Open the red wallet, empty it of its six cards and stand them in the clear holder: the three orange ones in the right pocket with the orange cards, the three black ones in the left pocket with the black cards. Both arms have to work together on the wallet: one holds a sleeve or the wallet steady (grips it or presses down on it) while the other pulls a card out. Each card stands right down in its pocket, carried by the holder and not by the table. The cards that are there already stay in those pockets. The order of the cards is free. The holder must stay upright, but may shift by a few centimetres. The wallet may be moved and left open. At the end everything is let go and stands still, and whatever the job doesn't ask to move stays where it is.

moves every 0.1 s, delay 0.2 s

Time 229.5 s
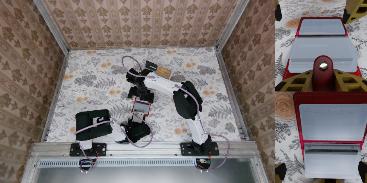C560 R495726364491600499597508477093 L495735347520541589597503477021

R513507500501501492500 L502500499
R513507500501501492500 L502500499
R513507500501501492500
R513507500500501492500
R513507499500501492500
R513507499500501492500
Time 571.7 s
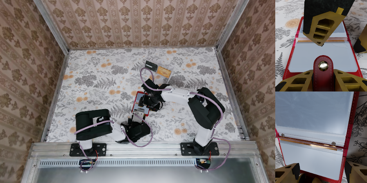C560 R504734355466594505592534479058 L495735347520542589597503476021

R496504505 L502499499
R496504505 L502499499
R495504505 L502499499
R495504505 L502499499
R495503505 L502499498
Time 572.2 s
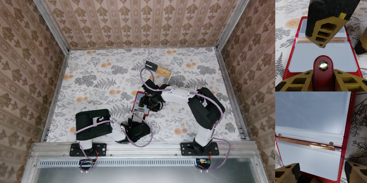C560 R504734355467594505592534479058 L495735347520542589597503476021

R496504505 L502499499
R496504504 L502499499
R496504504 L502499499
R496504504 L502499499
R496503505 L502499499
R496503505 L502499499
R496503504 L502499499
R497504503 L502499499
R497504503 L502499499
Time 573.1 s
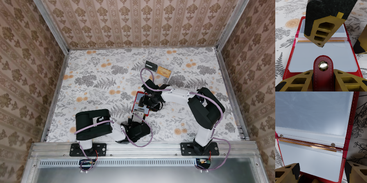C560 R503734355466594506591535479058 L495735347520542589597503476021

R497504503 L502499499
R497504503 L502499499
R497504502 L502499499
R498504503 L502499499
R498504503 L502499499
R497504503 L502499499
R498504502 L502499499
R497504502 L502499499
R497504503 L502499499
R497504503 L502499498
R497504503 L502499499
R497504503 L502499499
R497504503 L502499499
R498504502 L502499499
R498505502 L502499499
R499505501 L502499499
R500505500 L502499499
R500505500 L502499499
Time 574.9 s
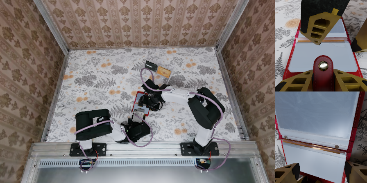C560 R503734356464593507591536480058 L495735347520542589597503476021

R500505500 L502499499
R500505500 L502499499
R500505500 L502499498
R500505500 L502499499
R500505500 L502499499
R500503500 L502499499
L502499499
L502499499
L502499499
L502499499
R500501500500500500495 L502499499
R500501500500500500495 L502499499
R500501500500500500493 L502499499
